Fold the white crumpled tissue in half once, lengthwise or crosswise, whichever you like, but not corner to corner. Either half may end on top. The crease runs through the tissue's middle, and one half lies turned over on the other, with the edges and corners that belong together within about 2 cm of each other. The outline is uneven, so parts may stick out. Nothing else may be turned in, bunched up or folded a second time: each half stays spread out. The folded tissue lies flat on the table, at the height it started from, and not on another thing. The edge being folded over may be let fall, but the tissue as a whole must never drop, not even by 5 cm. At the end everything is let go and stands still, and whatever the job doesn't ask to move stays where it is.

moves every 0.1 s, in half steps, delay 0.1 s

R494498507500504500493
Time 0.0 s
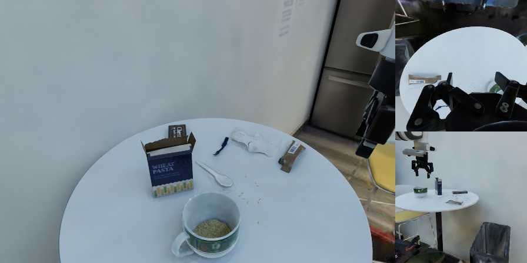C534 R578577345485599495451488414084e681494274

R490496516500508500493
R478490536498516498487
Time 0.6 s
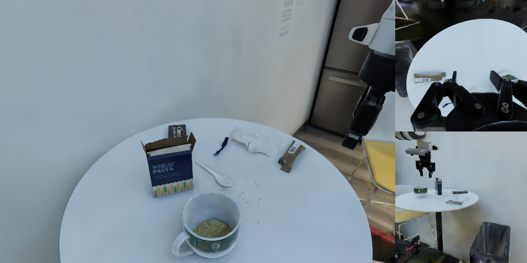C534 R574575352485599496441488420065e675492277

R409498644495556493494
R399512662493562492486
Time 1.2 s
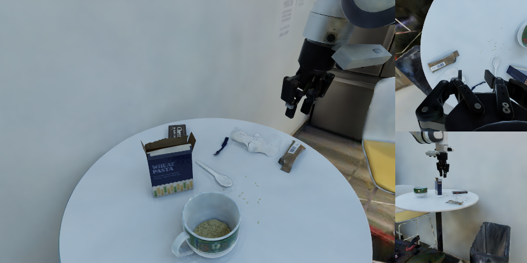C534 R557577383488599500411490455044e646489296

R393578681493572492493
R401588669495570493488
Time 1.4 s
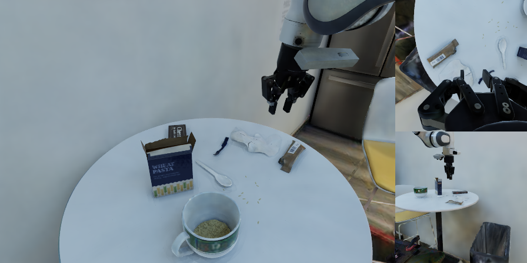C534 R552581392490600500406491468039e637491303

R410592656495566493493
R423592637495560493491
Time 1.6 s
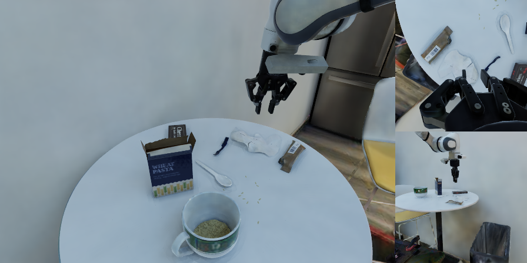C534 R544589407492600501401492489030e624498314

R433588620495556495500
R444576596495548495500
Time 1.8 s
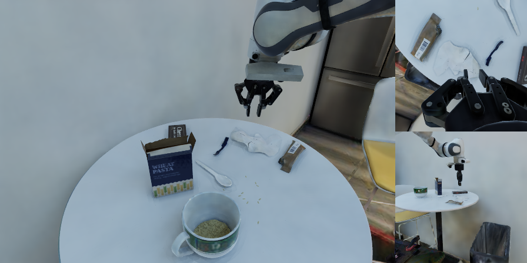C534 R539597416494600502400494504024e616505321

R454564580495542495500
R465544558495532497500
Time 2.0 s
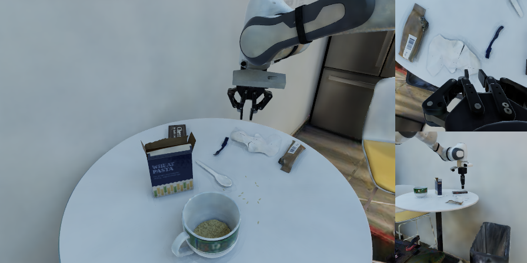C534 R536604423495600502401495516023e610512327

R472530543497524497500
R482512527496516499500
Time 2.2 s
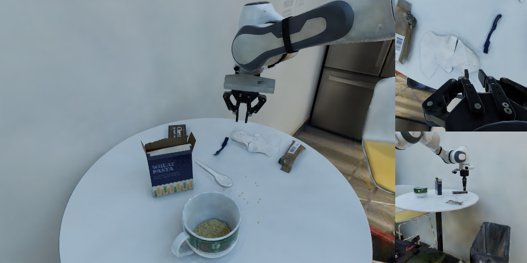C534 R534608427496600502403496523023e607518330

R488500516496510499500
R494492507496506499500
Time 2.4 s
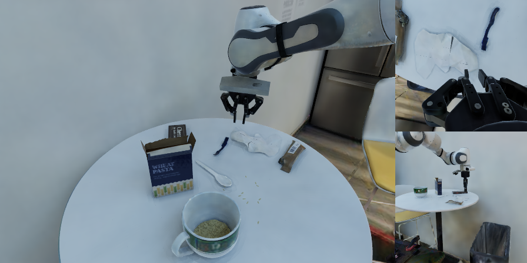C534 R532610429497600502404496526023e605521332

R497490503
R498492502
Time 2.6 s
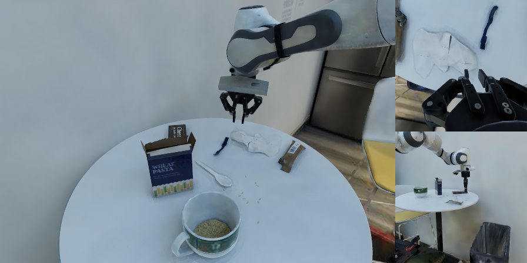C534 R532610430497600502404496527023e605521333

R500494500
hold
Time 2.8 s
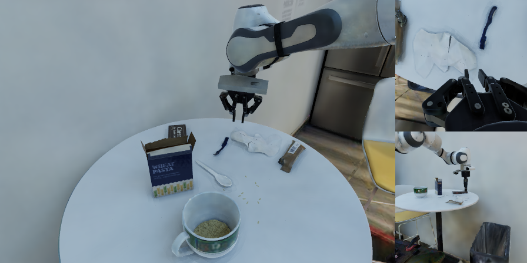C534 R532609429497600502404497527023e605522333

hold
hold
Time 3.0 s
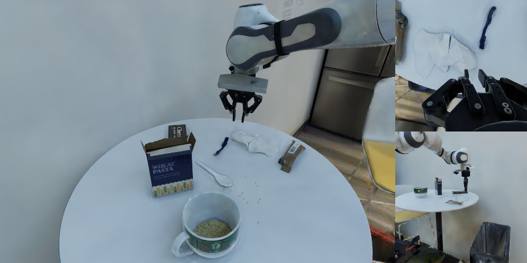C534 R532609430497600501404497528023e605522333

hold
hold
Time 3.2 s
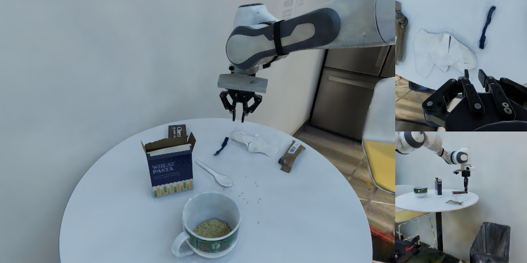C534 R532609430497600500404497528023e605522333

hold
hold
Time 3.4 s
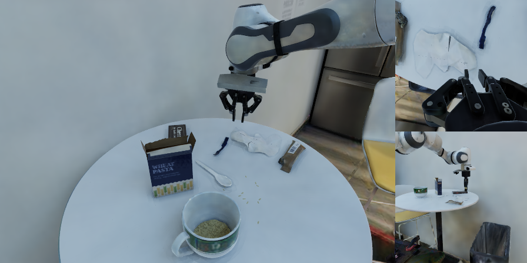C534 R532609430497600500404497528023e605523333

R492518510498500498500
R483534521499502496500
R483536523
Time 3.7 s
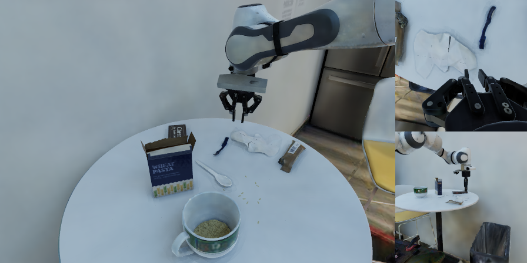C534 R532609430498600500404498528023e604524334

R482544525
R485542521500500498500
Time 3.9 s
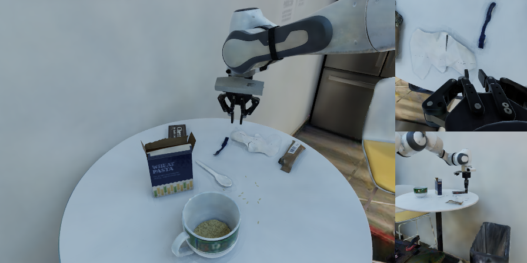C534 R531612431498600500404499529023e603526335

R488536518
R489528514498500498500
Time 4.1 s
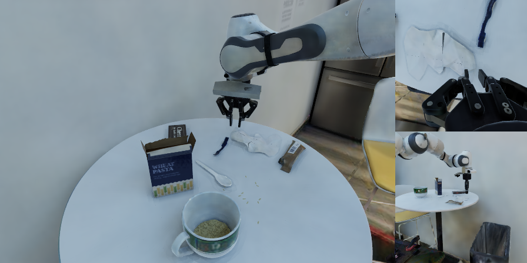C534 R530616432499600500404500529023e602530337

R492522508
R492518507
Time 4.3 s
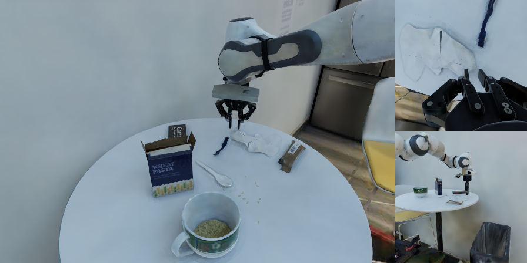C534 R529618433500600499404500529023e601532338

R493518505
R495518503
